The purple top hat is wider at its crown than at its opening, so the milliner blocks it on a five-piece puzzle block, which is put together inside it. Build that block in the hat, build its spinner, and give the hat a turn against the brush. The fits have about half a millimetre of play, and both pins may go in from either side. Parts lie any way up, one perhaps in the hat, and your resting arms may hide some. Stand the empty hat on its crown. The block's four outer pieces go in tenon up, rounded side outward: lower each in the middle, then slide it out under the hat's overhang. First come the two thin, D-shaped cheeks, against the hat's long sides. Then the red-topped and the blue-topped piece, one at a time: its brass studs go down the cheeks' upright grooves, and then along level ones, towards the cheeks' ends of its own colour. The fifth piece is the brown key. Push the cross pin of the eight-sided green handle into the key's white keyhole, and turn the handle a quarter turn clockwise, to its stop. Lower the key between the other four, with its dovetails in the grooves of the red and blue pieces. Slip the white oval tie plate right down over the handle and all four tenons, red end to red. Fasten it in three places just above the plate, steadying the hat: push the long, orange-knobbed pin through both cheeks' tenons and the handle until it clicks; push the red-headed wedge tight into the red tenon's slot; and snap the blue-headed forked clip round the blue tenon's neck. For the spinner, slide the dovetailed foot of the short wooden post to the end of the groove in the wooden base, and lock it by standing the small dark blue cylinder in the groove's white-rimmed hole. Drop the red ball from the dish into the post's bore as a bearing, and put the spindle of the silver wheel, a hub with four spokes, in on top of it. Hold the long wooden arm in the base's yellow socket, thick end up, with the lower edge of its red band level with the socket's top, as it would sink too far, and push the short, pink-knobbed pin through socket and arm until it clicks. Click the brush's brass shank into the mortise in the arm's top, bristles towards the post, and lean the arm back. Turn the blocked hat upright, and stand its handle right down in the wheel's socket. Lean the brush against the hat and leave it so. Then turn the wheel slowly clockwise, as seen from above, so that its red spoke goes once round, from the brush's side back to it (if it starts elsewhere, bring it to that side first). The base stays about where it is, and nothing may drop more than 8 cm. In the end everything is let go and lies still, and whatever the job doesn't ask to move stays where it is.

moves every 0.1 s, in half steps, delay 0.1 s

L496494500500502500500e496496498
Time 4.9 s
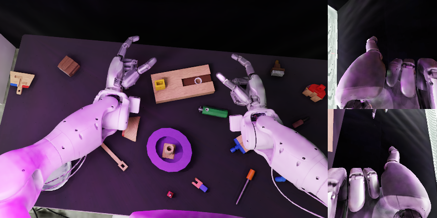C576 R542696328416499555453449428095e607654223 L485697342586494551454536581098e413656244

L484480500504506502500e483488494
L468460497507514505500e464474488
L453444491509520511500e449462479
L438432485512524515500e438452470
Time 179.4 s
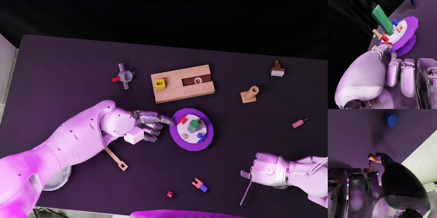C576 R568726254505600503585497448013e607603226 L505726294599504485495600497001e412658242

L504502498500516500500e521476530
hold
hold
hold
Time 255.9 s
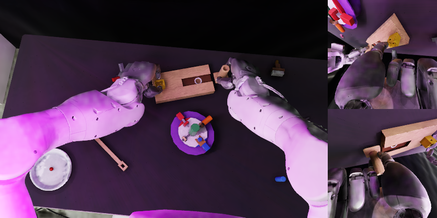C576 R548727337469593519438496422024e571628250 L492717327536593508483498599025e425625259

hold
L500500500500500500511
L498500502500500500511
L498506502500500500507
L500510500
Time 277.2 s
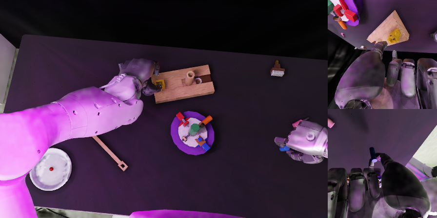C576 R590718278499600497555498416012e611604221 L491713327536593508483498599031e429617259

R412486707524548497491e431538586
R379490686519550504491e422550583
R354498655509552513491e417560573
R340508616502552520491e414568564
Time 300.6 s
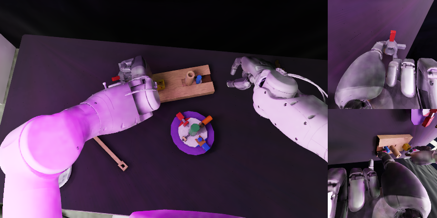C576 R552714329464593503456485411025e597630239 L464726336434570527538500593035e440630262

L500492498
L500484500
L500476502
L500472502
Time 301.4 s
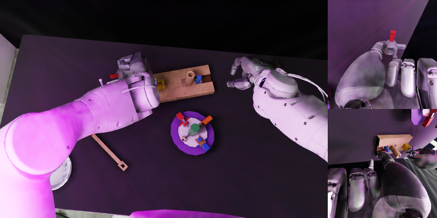C576 R552714329464593503456485411025e597630239 L464718336434570526538501593035e438625262

L498490502e490504497
L500496502e490508499
hold
hold
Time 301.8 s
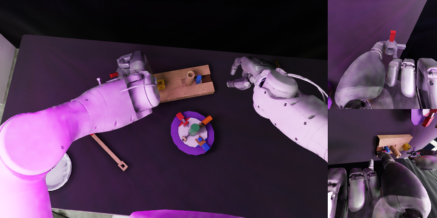C576 R552714329464593503456485411025e597630239 L465716336434570526538501593035e436624262

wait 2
L534490500495498487490e502496500
L614464498479498456490e508488501
L676430493471504433490e512480503
L646428492478506444490e510482501
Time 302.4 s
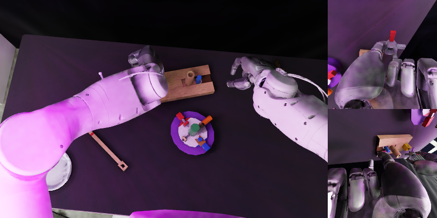C576 R552714329464593503456485411025e597630239 L481711335451585518537502593035e437623262

L564464497491502477490e504494502
L512494501
hold
hold
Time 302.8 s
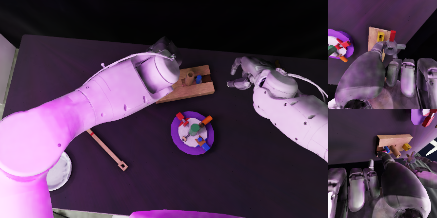C576 R552714329464593503456485411025e597630239 L494705335467593512539502592035e438622262

hold
L554490496492504479490e506510501
L643464486477510440490e521528504
L655450485477510434490e525530503
L576472492491506469490e514516502
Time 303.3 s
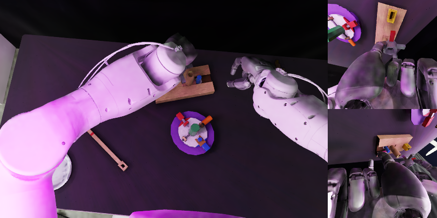C576 R552714329464593503456485411025e597630239 L512700333493600503543500590035e440625262

L514496498
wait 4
L500502500
L500506500
L500506500
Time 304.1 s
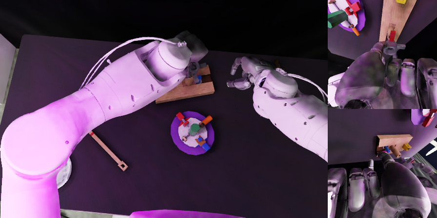C576 R552714329464593503456485411025e597630239 L517698333501600501545499589035e442627263

L500506500
L500506500
L500506500
L500506500
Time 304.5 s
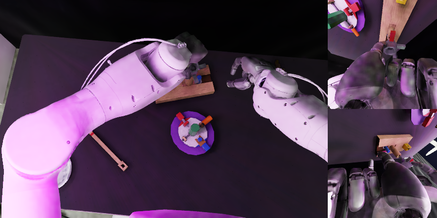C576 R552714329464593503456485411025e597630239 L517699333501600501545499589035e442627263

L500506500
L500504500
L500506500
L500508500
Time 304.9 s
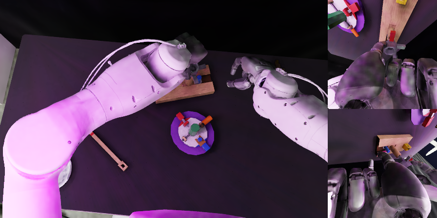C576 R552714329464593503456485411025e597630239 L517701333501600501545499589035e442628263

L500504500
L500504500
L500506500
L500506500
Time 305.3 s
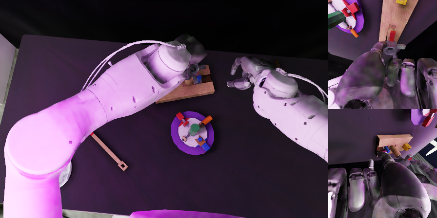C576 R552714329464593503456485411025e597630239 L517702333501600501545499589035e442628263

hold
hold
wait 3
L500504500
L500508500
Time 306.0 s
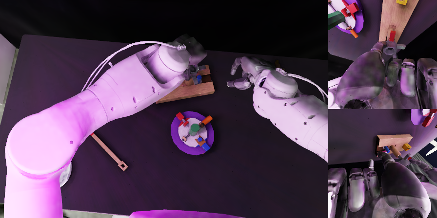C576 R552714329464593503456485411025e597630239 L517702333501600501545499589035e443629263

L500508500
L500508500
L500508500
L500508500
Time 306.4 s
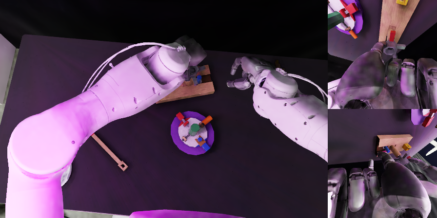C576 R552714329464593503456485411025e597630239 L517704333501600501545499589035e443630263

L500506500
L500506500
L500506500
L500508500
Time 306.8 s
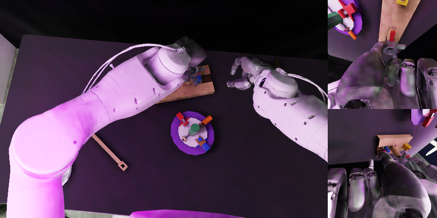C576 R552714329464593503456485411025e597630239 L517706333501600501545499589035e443630262

L500508500
L500506500
L500506500
L500508500
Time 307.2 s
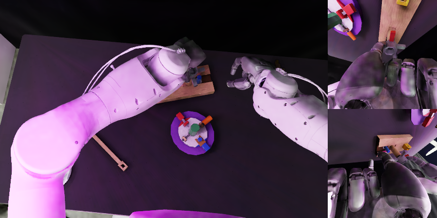C576 R552714329464593503456485411025e597630239 L517707333501600501545499589035e444631262

L500504500
hold
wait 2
L500500500500498498518
L500500500500498498518
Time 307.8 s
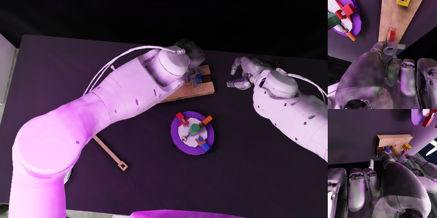C576 R552714329464593503456485411025e597630239 L517708333501600501545498590035e444632262

L500500500500500500516
hold
hold
hold
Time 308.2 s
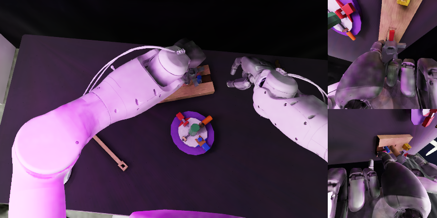C576 R552714329464593503456485411025e597630239 L517708333501600501545498590046e444631262

hold
L500488500
L500476500
L498476502
L498476500
L500474500
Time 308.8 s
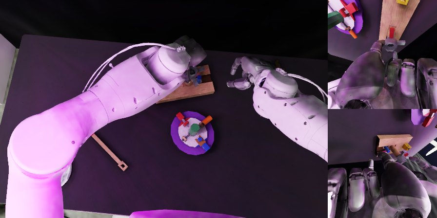C576 R552714329464593503456485411025e597630239 L517703332501600501545498589046e443629262

L500470500
L500472500
L500472502
L500484500
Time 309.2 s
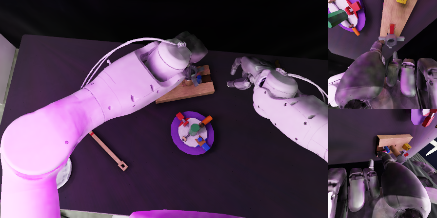C576 R552714329464593503456485411025e597630239 L517698332501600501545498590046e441627262

L500496500
hold
hold
R504504500502498496500e500498500
R519514494504494485500e500494500
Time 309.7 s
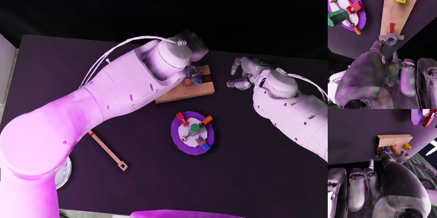C576 R553715329465594503456486411025e597629239 L517696332501600501545498590046e441626262

R541524486509486471500e502486500
R560532479512478460500e502478500
R578534473513470452500e504472498
R589532464513464448500e504470496
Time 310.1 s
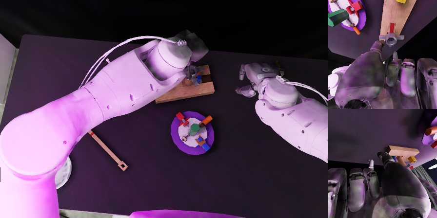C576 R563721326487599506467502406025e598626239 L517696332501600501544498590046e441626262

R598530455510458447500e506466495
R603528449507456449500e505464493
R602524439503454451500e505464491
R599518431497454456500e505464491
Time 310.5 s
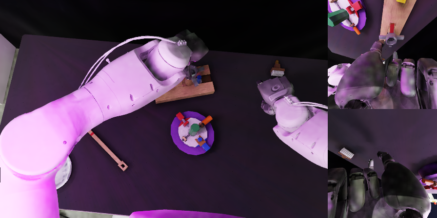C576 R587728313527595516508514401025e599618237 L517696332501600501544498590046e441626262

R593512428494458462500e505466489
R583510427491464471500e505470489
R569506432489472477500e505476491
R551502446492478485500e503480494
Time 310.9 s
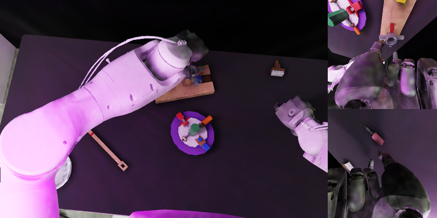C576 R605730298543588520537503407025e600612236 L517696332501600501544498590046e441626262

R531500468495488492500e502488496
R511500491e500496498
hold
hold
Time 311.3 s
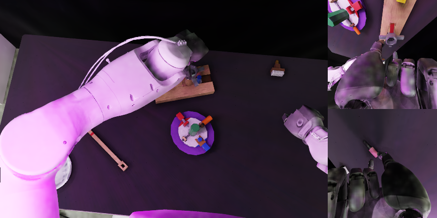C576 R609730294545587520541500409025e600611235 L517696332501600501544498590046e441626262

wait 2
R502506502
R506514503
R506518503
R504518504
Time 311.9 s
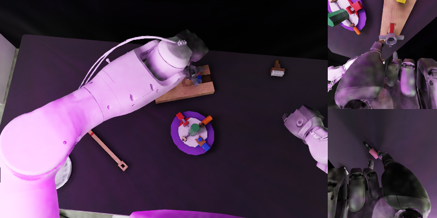C576 R610732295545587520541499409025e600612235 L517696332501600501544498590046e441626262

R502514502
R502510502
R502506502
R500506500
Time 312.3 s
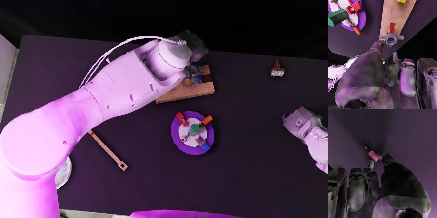C576 R611735295545587520541499409025e600615236 L517696332501600501544498590046e441626262

R500508500500502500492
R500508502502502500492
R500504500502500500478
R498502500500500500483
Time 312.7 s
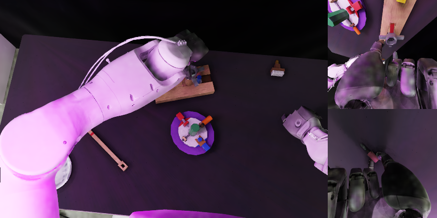C576 R611736295545587520541500409016e600616236 L517696332501600501544498590046e441626262

R500500500500500500490
R500500500500500500490
R500500500500500500490
R500492500
R500484500
R502476500
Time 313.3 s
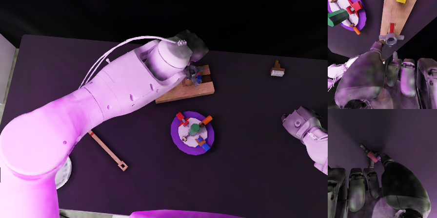C576 R610735295545587520541500409013e600615236 L517696332501600501544498590046e441626262

R502472500e512478485
R502472502e512478485
R500472502
R500472500
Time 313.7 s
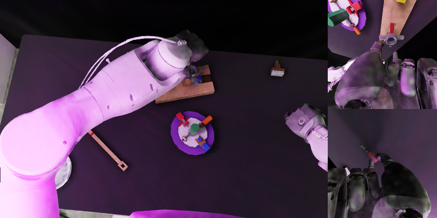C576 R610729295545587520541500409013e602611234 L517696332501600501544498590046e441626262

R502480500
R502492500
hold
hold
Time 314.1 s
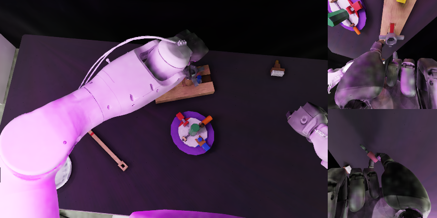C576 R610726295545587520541500409013e602608233 L517696332501600501544498590047e440626262

hold
L480500504500496498500e484500498
L427498514495488494500e447504490
L368496522493478491500e403506478
L331492520493470489500e379506463
L324488511495470489500e378506449
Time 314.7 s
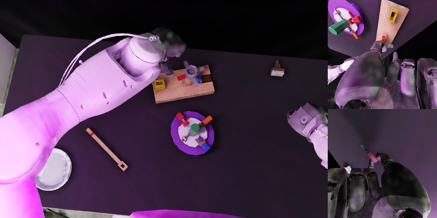C576 R610726295545587520541500409013e602608233 L494695336508600498531500595047e425627258

L349488502497474490500e398504447
L401492499499482492500e438502463
L462496498500492496500e474500483
L494498499
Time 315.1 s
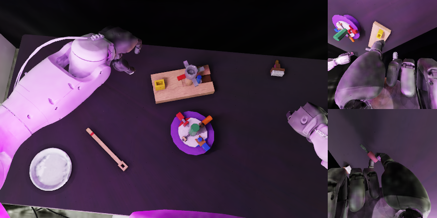C576 R611726295545587520541500409013e602608233 L473694336514599498519499598047e410627251

hold
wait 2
R475494515500492502490e494498505
R405478553500470504490e474494519
R315454591501440508490e448490536
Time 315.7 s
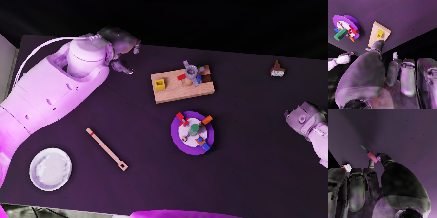C576 R605725298543587523546500411013e600607234 L473694336514599498518500598047e409627250

R243436596501418508490e425486546
R198422573500406504490e409486548
R184416532500402498490e400488543
R202418494503406494490e401490535
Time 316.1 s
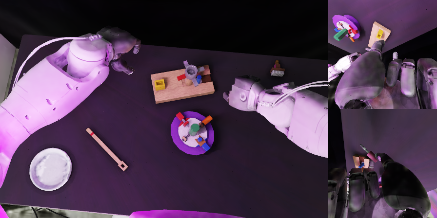C576 R549711315519589542589502454013e585605242 L472694336514599498518500598047e409627250

R245428467505418493490e408494524
R308442456503436494490e427496516
R388466466504462496490e456498507
R458488486502486498490e482500502
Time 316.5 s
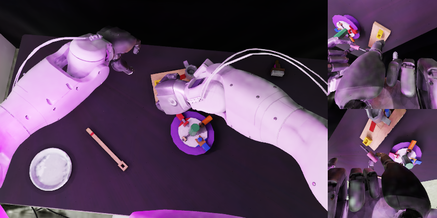C576 R500696309497587549600498509013e568603247 L472694336514599498518500598047e409627250

R492498497
hold
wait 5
R500518504e500514504
R501560508500502502490e498548514
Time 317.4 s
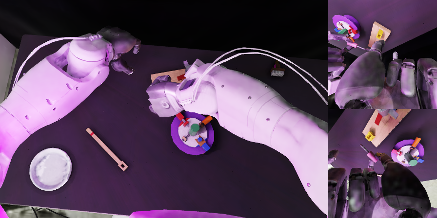C576 R499696308497587549599497510013e566605248 L472694336514599498518500598047e409627250

R501608508500502504490e492584521
R500632500e490602517
R501626490e489596511
R499584488500500502490e492564503
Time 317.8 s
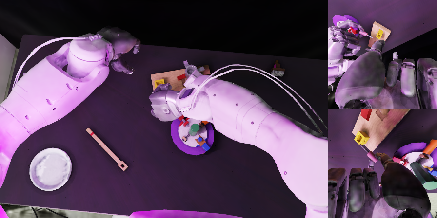C576 R499719310497587550600499509013e565620251 L472694336514599498518500598047e409627250

R499534492e498524500
R500506498
hold
hold
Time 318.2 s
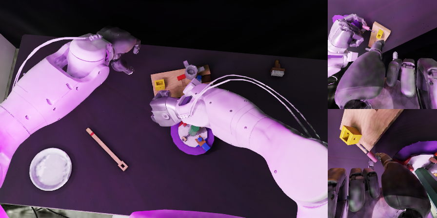C576 R499726308496587550600500508013e564627251 L472694336514599498518500598047e409627250

hold
L495508494501502506500e498498498
L480528478504508518500e491496493
L461554454507514529500e480492486
L446570431508520539500e472490479
L440576412511526545500e467490473
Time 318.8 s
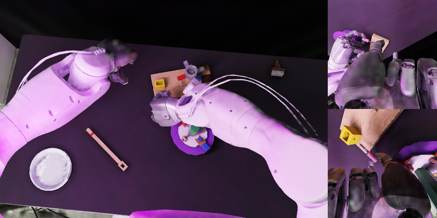C576 R499726308496586550600500509013e564627251 L467702328497600501526500596047e406626248

L442576396513530543500e462490468
L451568383510532535500e462490464
L465556377509532527500e464492464
L481542379508530517500e468494465
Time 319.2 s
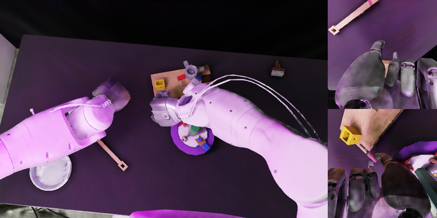C576 R499726308496586550600500509013e564627251 L456717305469594514548503588047e399624241

L496528392505526510500e472496469
L503516417504520504500e479498476
L505506449502512500500e488498485
L502500482e495498494
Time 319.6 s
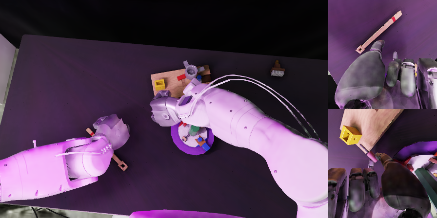C576 R499726308496586550600500509013e564627251 L455722285466591523562503578047e393623235

hold
hold
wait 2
L504520465502508500500e500506500
L517546398504520498500e500512500
